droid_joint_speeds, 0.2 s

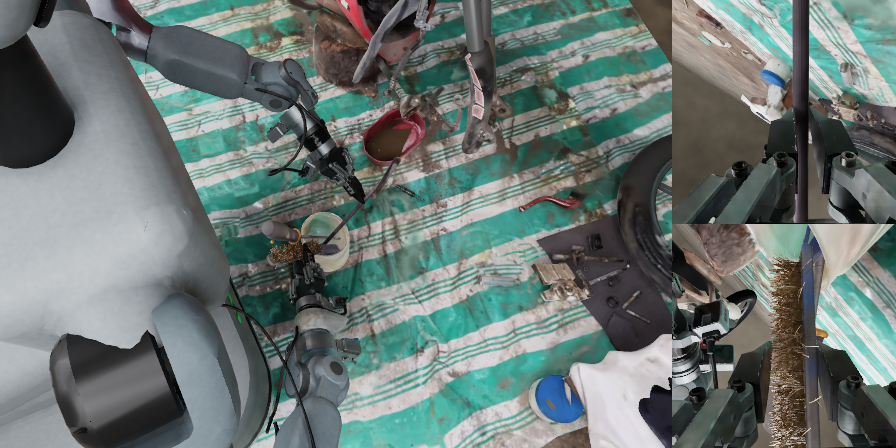R joints -74 42 -21 96 136 -27 -8, 210 6 188, 28 90 -33, -66 -7 -75, 28. L joints 56 -42 13 -91 129 -19 -33, 377 46 212, 24 -84 -49, 71 50 -50, 10. Camera 125 -316 1150, 17 33 -93, 89 -46 0

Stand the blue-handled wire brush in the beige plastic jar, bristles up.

[0.20, -0.02, -0.28, -0.11, 0.04, 0.06, -0.15, 1.00, 0.00, 0.00, 0.00, 0.00, 0.00, 0.00, 0.00, 1.00]
